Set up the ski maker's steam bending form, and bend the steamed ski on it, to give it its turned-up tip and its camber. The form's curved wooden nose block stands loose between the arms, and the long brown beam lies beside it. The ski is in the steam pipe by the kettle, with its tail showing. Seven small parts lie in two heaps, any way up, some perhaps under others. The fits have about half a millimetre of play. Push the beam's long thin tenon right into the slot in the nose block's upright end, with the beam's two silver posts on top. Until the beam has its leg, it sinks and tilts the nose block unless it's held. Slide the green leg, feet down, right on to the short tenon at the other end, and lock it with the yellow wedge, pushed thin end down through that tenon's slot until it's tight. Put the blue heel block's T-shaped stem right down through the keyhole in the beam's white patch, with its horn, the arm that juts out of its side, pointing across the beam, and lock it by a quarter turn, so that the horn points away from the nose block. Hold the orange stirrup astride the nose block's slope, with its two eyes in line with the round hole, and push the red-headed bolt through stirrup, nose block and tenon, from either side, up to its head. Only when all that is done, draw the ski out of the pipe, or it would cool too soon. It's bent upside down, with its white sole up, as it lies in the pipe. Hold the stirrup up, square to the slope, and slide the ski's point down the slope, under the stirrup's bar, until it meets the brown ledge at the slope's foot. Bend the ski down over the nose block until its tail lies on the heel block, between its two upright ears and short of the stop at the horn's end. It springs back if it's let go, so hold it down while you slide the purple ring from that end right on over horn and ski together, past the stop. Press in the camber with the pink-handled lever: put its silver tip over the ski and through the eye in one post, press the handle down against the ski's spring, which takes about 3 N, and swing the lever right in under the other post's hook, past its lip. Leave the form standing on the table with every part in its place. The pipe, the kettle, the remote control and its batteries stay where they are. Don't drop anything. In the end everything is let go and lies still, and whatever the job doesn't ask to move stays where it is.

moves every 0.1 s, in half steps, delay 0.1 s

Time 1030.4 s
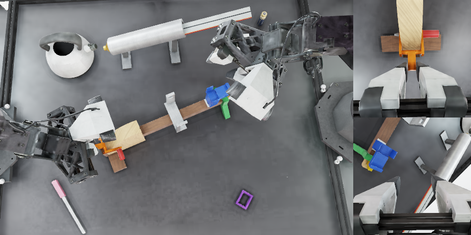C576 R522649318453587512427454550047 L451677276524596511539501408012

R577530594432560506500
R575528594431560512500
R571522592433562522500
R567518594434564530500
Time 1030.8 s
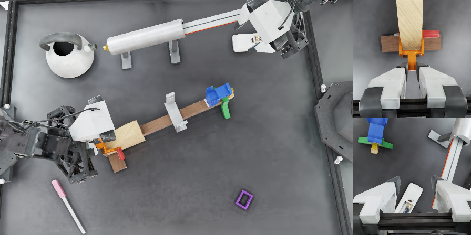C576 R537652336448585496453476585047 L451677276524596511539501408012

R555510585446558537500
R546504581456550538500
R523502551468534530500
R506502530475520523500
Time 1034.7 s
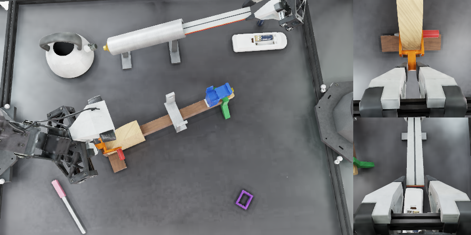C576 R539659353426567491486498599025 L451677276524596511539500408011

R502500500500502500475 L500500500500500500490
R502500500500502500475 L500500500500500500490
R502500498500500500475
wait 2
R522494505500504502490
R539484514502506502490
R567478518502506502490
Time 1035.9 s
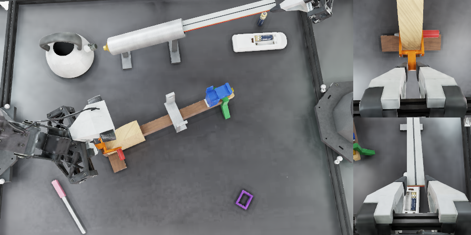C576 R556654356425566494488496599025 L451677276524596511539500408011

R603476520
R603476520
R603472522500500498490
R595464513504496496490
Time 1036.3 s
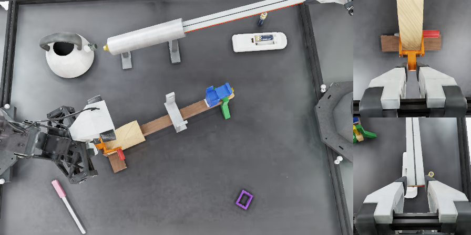C576 R574650358426567494489497599025 L451677276524596511539500408011

R586458505508492496490
R551446483505490490490
R522436465501490486490
R479426449501490480490
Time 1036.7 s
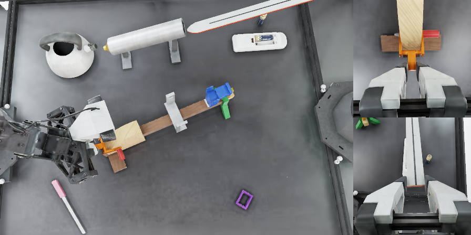C576 R585641356429571493485495599025 L451677276524596511539500408011

R451420441505490478490
R427428440505488478490
R417436443503488480490
R411450447501490480490
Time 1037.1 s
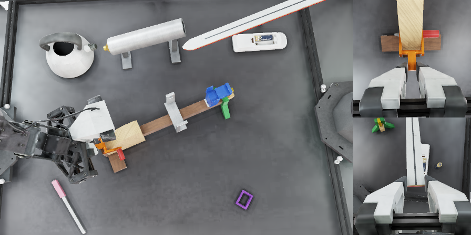C576 R573628344439579491480497598025 L451677276524596511539500408011

R405456451499490482490
R400460452501490482490
R396462452503490480490
R392464452505490480490
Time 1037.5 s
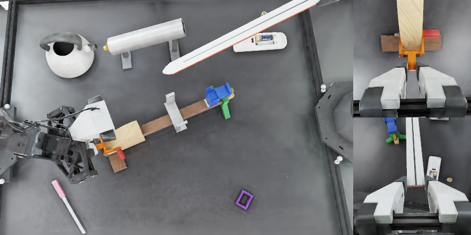C576 R556621334449585487476501597025 L451677276524596511539500408011

R391464450507492482490
R391466450507492482490
R391468450509490482490
R391470448509490482490
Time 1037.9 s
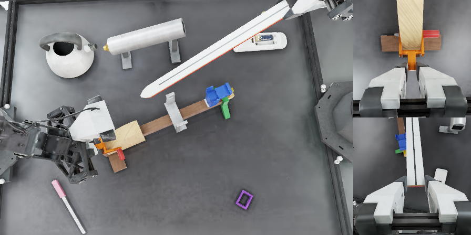C576 R538615323460591486472502596025 L451677276524596511539500408011

R391472448509492482490
R391474444509490482490
R393474442509490480490
R403478447509492482490
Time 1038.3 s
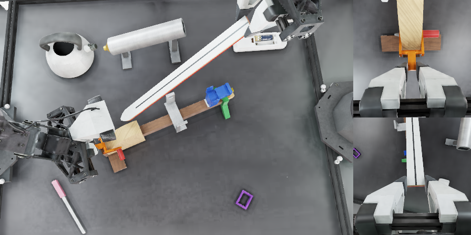C576 R519610312472595488467502594025 L451677276524596511539500408011

R415482451509492484490
R430484458509492486490
R440486463509494488490
R456482472509496488490
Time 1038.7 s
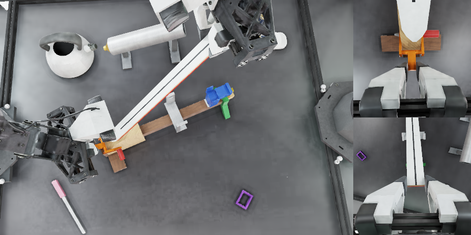C576 R507608303482598490462503593025 L451677276524596511539500408011

R467478478509498486490
R483484489506498492490
R490490499
R494494504
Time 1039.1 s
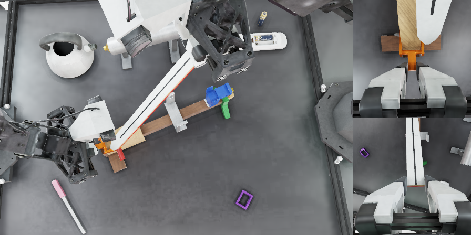C576 R503606299489599492460503592025 L451677276524596511539500408011

R496494506
R496498504
R496496506
R498498504
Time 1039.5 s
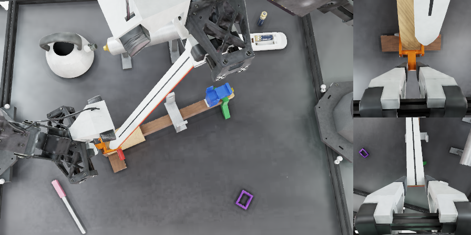C576 R503605300488599493461502592025 L451677276524596511539500408011

hold
hold
hold
hold
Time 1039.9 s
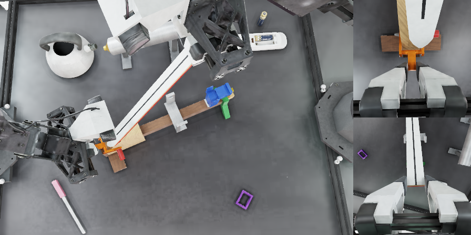C576 R502605300488599493461501592025 L451677276524596511539500408011

hold
R504508502500500498490
R508518508500502496490
R507518510
R507512510
R507510514
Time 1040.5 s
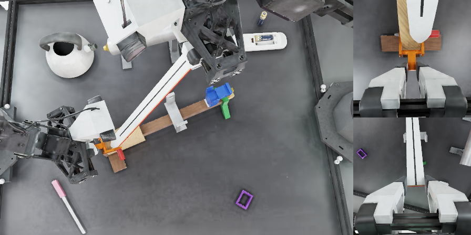C576 R502609300490599493461502592025 L451677276524596511539500408011

R505512516
R503508514
R499504514500500504490
R501500512
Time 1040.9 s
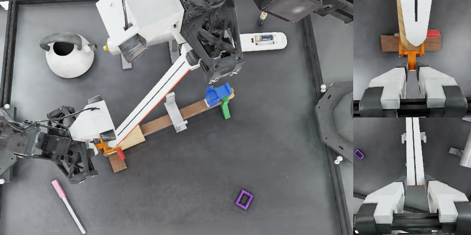C576 R501612301489599493461502592025 L451677276524596511539500408011

R504496508
R506492506
R508492506
R508492506
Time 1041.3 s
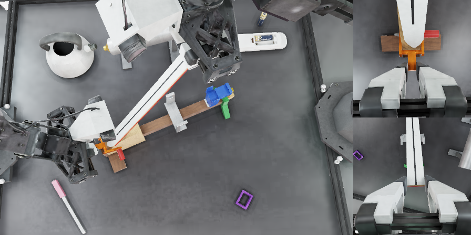C576 R501613302489599493461502592025 L451677276524596511539500408011

R506492506
R506494506
R504496504
hold
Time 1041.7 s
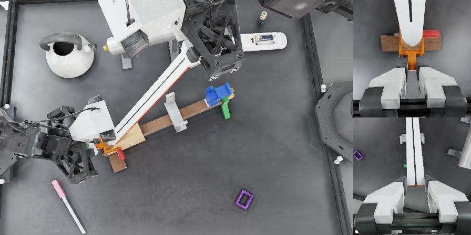C576 R502612303488599493461501592025 L451677276524596511539500408011

hold
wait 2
R498506500
R496512498
R494516496
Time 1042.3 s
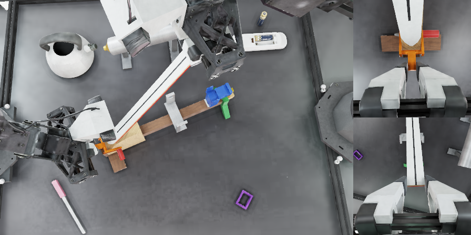C576 R502612303488599493461502592025 L451677276524596511539500408011

R492514496
R490514493
R490516493
R490516491
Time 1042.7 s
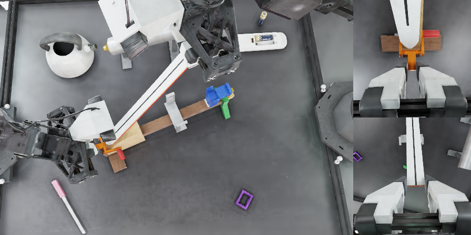C576 R501614303488599493461501592025 L451677276524596511539500408011

R486518491
R486518491
R485520489
R483524487
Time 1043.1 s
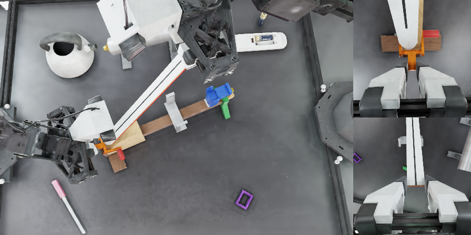C576 R500615303487599493461501592025 L451677276524596511539500408011

R481528487
R479530487
R477534487
R479530487
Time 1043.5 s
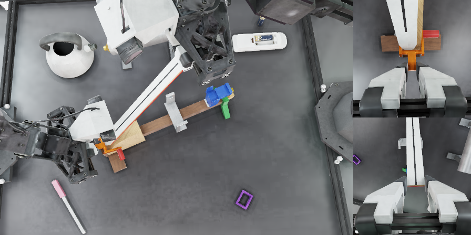C576 R499616302487599493461501592025 L451677276524596511539500408011

R479528489
R482524491
R484520491
R484520491
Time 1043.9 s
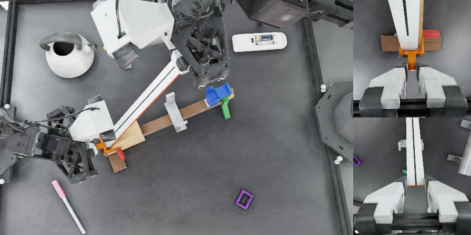C576 R498617302487599493461501592025 L451677276524596511539500408011

R484520491
R484520491
R484520491
R490514493
R496504498
R496502496
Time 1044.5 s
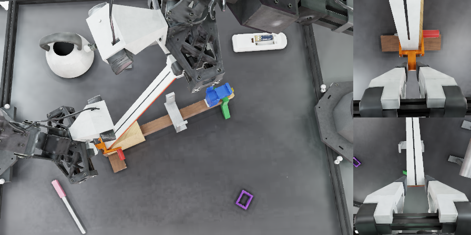C576 R496619301488599493461501592025 L451677276524596511539500408011

R496504496
R496504498
R496504496
R498504496
R498504498
R498504498
R498504498
R498504496
R516508505498502504490
R533512514495502510490
R539520518495504514490
R541524522493504516490
R547530523491504520490
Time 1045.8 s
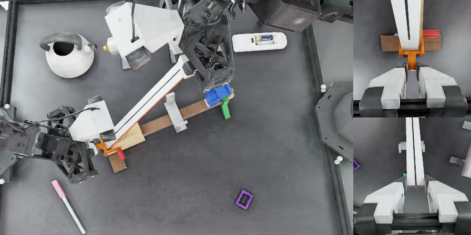C576 R501623302481598491462501592025 L451677276524596511539500408011

R551538525491504524490
R551542525490504528490
R551546525490504528490
R549546523490506528490
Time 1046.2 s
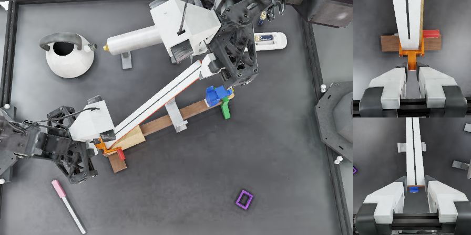C576 R509631305466593485462501592025 L451677276524596511539500408011

R547548523488506527490
R543552522488506527490
R541558522488506527490
R537562520487506525490
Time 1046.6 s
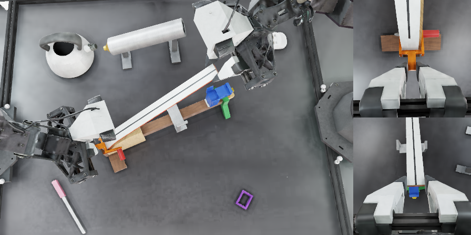C576 R515640307451585480462500592025 L451677276524596511539500408011

R535566518485508525490
R531570516485508523490
R529576514485508523490
R528574508483508525490
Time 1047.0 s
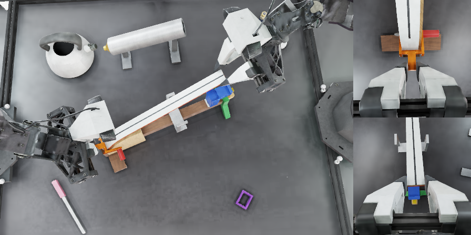C576 R520652309438574475462500593025 L451677276524596511539500408011

R524574503483508525490
R520566501483506521490
R516558501483506519490
R506536500489504521490
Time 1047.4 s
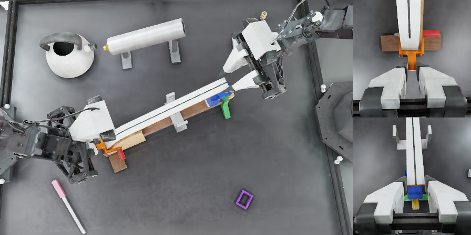C576 R523663309427562471463500593025 L451677276524596511539500408011

R498516502493504524490
R498506500493502516490
R498500502494504508490
R498498502494504504490
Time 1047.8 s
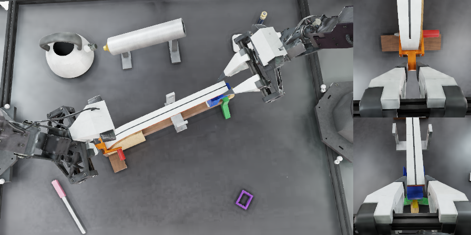C576 R523666309422555470462497593025 L451677276524596511539500408011

R500498502494504504490
R498498502494502504490
R500498500494502502490
hold
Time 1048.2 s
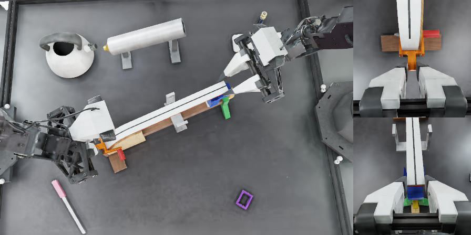C576 R523666309421554470463498593025 L451677276524596511539500408011

hold
hold
hold
hold
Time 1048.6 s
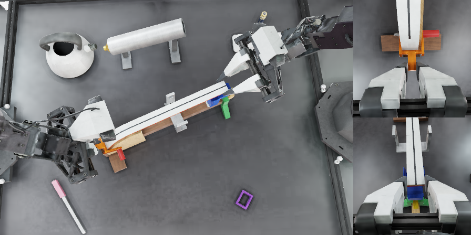C576 R523665309421553469463499593025 L451677276524596511539500408011

R504510500 L500500500500500500519
R506522498496502502490 L500500500500500500519
R506524498 L500500500500500500515
R506524498498500502490
R504516498500498504490
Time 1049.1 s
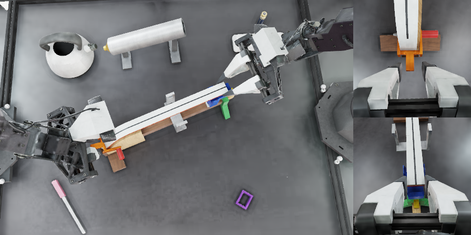C576 R523668309419551469464500593025 L451677276524596511539500408029

R500510500500498506490
R500506500 L502468498500500496500
R502506498 L504436494498500494500
R502504498 L510434501500498496500
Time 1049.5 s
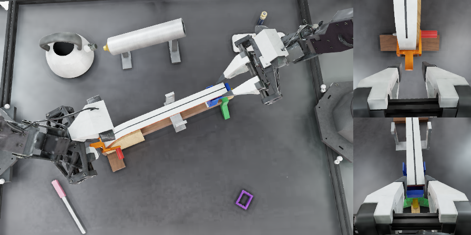C576 R523669310418548469464500593025 L450673275525596511539500408029

R502502498 L513448511502496500500
R502502496 L552466529506494492495
R502504498 L590472545509492480495
R502504498 L617480557514492473492
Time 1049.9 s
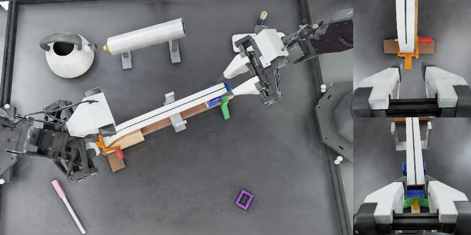C576 R523669310418548469464500593025 L458667278528595514541501409025

R502502498 L625484561514492471495
R502504498 L627486559514496471492
L629484561514496471494
L629484561512498471492
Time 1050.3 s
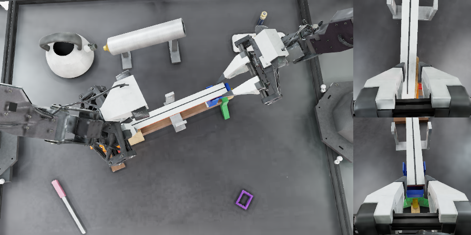C576 R523669310418548469464500593025 L479666287543588522544501410016

L629484561512500471495
L629484563512502471495
L629484563512502471500
L623488555512504471500
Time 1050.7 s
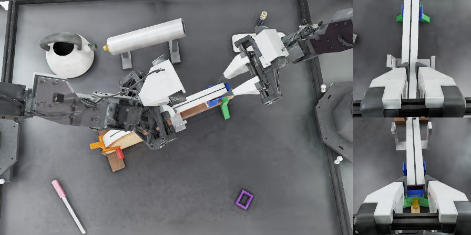C576 R523669310418548468464500593025 L501666297556578527543501410007

L616494546512508473500
L582498533507506478493
L551500521505504484493
L525496515503502488500
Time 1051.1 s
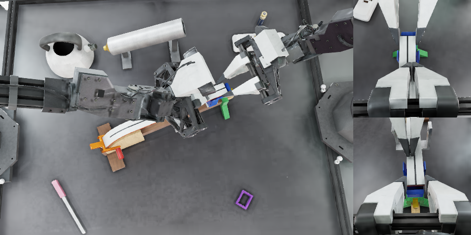C576 R523669309418548468464500593025 L515669301566570528539500408000

L513492513502500492500
L507492512
L503492512
L501492512
